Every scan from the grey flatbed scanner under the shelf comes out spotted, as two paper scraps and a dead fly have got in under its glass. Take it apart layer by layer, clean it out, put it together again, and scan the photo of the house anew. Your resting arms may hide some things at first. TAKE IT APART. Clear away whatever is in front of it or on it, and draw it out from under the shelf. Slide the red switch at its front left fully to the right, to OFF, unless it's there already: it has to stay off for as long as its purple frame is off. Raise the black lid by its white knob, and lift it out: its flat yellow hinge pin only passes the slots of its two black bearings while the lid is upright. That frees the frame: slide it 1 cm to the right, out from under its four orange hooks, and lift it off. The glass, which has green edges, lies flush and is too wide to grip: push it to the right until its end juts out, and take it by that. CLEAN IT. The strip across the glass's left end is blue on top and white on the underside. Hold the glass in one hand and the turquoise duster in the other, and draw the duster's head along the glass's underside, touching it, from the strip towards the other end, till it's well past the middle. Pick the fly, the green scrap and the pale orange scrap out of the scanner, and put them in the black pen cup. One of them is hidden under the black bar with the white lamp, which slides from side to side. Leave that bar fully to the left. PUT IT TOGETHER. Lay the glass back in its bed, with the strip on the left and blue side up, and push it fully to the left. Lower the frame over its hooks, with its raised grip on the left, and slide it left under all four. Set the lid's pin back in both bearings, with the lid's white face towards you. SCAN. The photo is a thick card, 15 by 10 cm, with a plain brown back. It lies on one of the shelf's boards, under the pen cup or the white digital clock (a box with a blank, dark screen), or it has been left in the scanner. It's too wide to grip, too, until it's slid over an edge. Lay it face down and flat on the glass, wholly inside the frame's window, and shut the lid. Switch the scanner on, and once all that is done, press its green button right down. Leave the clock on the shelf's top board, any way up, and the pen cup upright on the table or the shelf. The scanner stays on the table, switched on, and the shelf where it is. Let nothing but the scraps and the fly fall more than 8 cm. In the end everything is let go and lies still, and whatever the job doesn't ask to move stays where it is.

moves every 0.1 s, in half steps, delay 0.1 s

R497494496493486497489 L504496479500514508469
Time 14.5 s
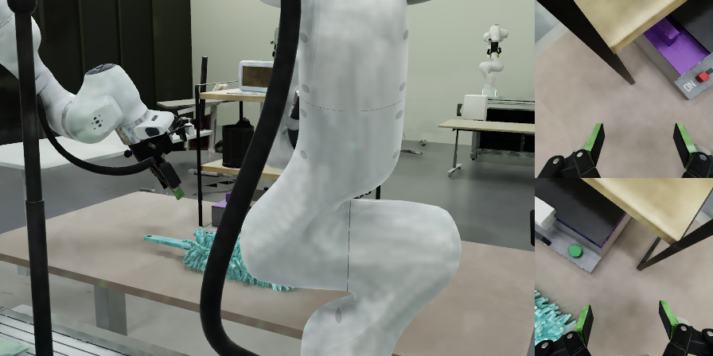C513 R534588548506585552597483517086e522477417 L444591601537587532549511414087e344478518

R496486493487472495489 L510492457497528515469
R496476493483466497492 L513486444493534518472
R496476491483466497500 L510488451495534517482
R494482491483468495500 L509496451495532517492
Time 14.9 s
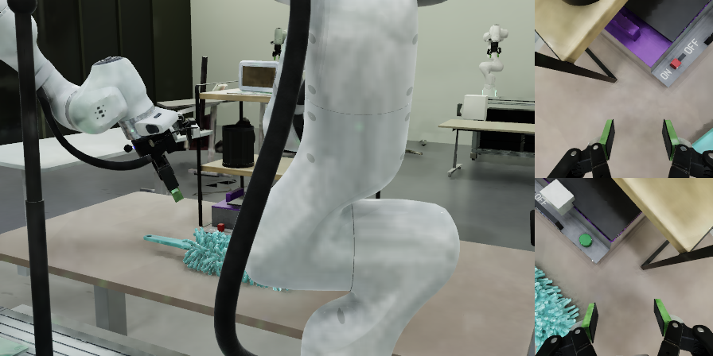C513 R534585546498590543589482541075e525477415 L446589591533592522526513404056e342478517

R494482493485468495500 L510496451495532517500
R494480493485466495500 L510494449495532517500
R496482491483466495500 L510494451495532517500
R496482491483468495500 L510500449495532517500
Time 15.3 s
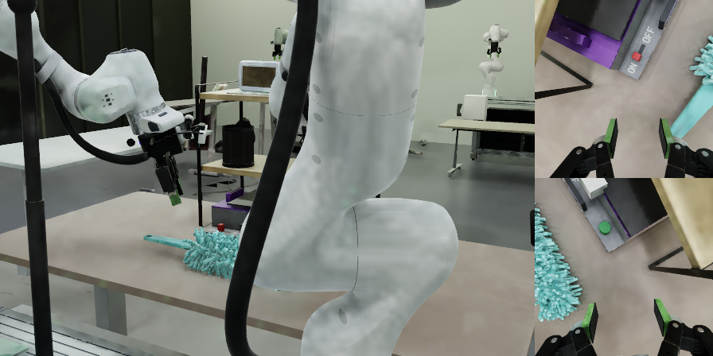C513 R532582544493595531575485564075e527477415 L448589580524596512500513401056e341478517

R497482495485468495500 L510502451495532517500
R499482494485468495500 L513506453495532517500
R496482493483468495500 L513504453495532517500
R498482492485470495500 L512504457497530517500
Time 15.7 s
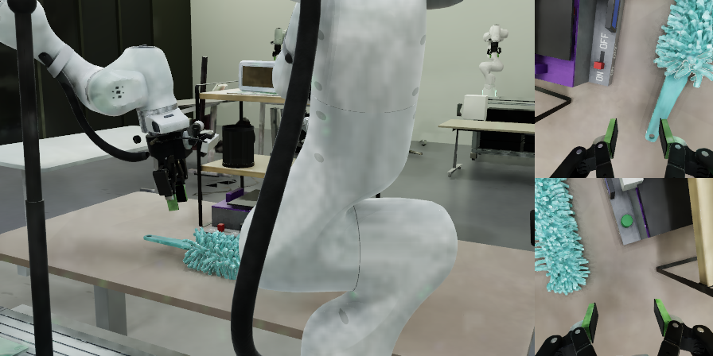C513 R531578542491598517557491582075e527477418 L450590569514599505475508404056e343478519

R499486496487474495500 L509506463497526513500
R499490496491480496500 L509506472498520511500
R500494498494490499500 L505504485499510506500
R502494498496492499500 L505500487499508504500
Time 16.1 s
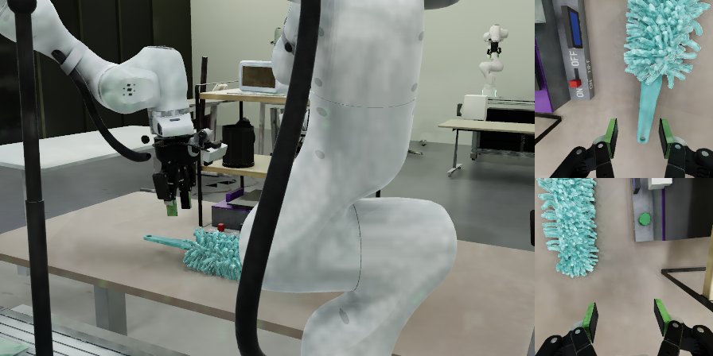C513 R531576541492599509544495589075e527477420 L452591563506600502460504408056e347478520

R502494498495490497500 L502502487499510506500
R500492500495490497500 L503504485499510506500
R500494498494490499500 L505504487499508506500
R502496498494490499500 L503502487499510504500
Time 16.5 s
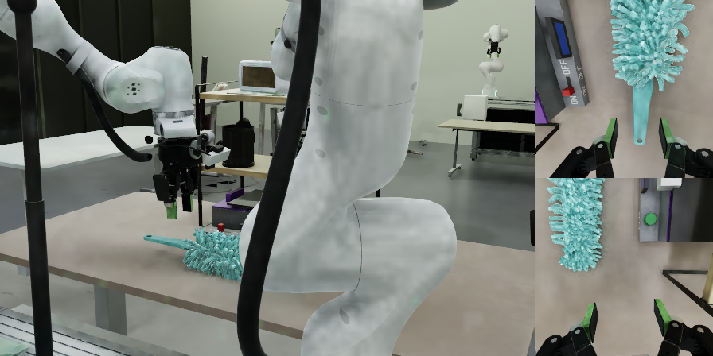C513 R531575541493600505537498593075e527477422 L452592560503600501454502411056e348478520

R500494500496492499500 L503502487499510504500
R498494500498492498500 L503502487499508504500
L503502493
hold
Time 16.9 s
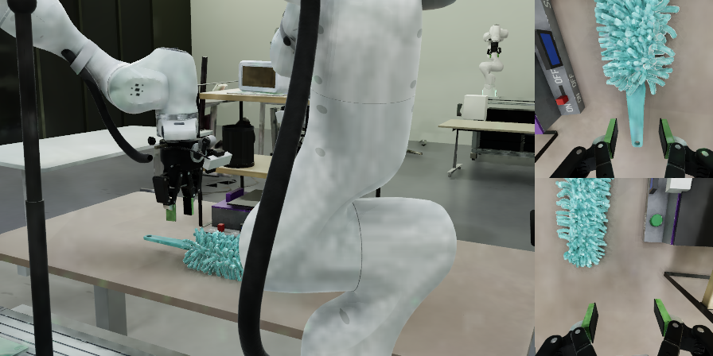C513 R530574540493600503532500595075e527477423 L453593558500600500449500414056e350478521

hold
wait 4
L502514502
L506530501
L506540501
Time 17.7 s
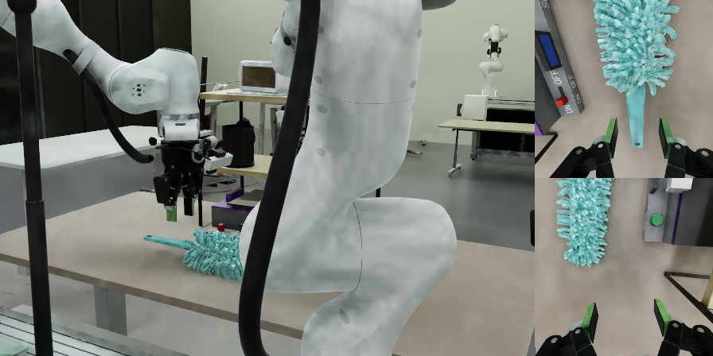C513 R531574540493600503532500595075e527477423 L453595558499600500449500414056e352479521

L506540501
L502532500
L502528500
L502524500
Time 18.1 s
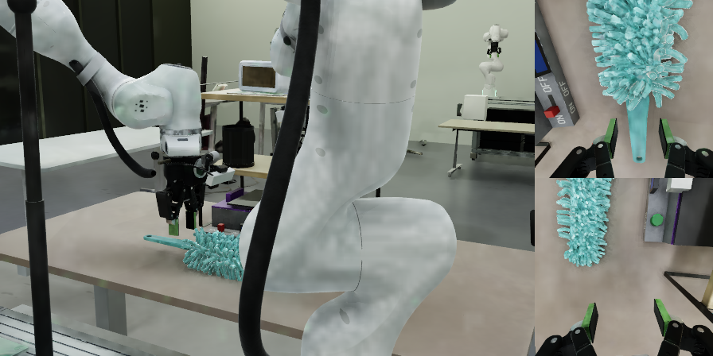C513 R531574540493600503532500595075e527477423 L454602558499600500449500414056e356479523

L502512500
L502510498
L502512498
L502518500
